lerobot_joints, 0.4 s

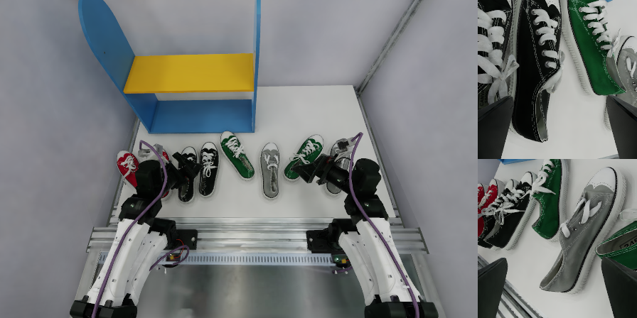R joints -1 30 20 -7 -41 31, 218 -181 176, 72 65 -24, 37 -66 -66, 86. L joints -9 29 26 -28 9 -40, 221 223 149, 82 -28 -50, 12 -77 63, 86. Camera -110 24 859, 47 3 -88, 0 -100 -3
{"right_j1.pos": -0.8, "right_j2.pos": 29.7, "right_j3.pos": 19.8, "right_j4.pos": -7.3, "right_j5.pos": -40.6, "right_j6.pos": 30.5, "right_grip.pos": 100, "left_j1.pos": -8.7, "left_j2.pos": 29.1, "left_j3.pos": 26.5, "left_j4.pos": -28.1, "left_j5.pos": 8.7, "left_j6.pos": -40.1, "left_grip.pos": 100}

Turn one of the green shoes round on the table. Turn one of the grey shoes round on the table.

{"right_j1.pos": -10.9, "right_j2.pos": 44.2, "right_j3.pos": 38.9, "right_j4.pos": -37.8, "right_j5.pos": -21.5, "right_j6.pos": 3.9, "right_grip.pos": 100, "left_j1.pos": -31.3, "left_j2.pos": 74.6, "left_j3.pos": 60.2, "left_j4.pos": -50.5, "left_j5.pos": -8.2, "left_j6.pos": -51.4, "left_grip.pos": 100}
